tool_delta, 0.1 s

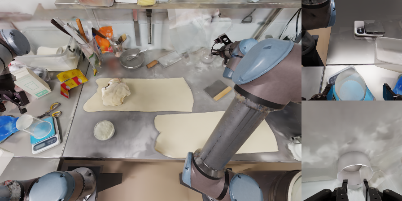R 426 672 701, -6 75 66, -99 -10 2, 30. L -609 552 230, -8 80 -59, -100 -4 8, 87. Camera 781, -1 89 46, 100 1 0

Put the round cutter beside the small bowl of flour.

R475453550508503491501 L500500500500500500501
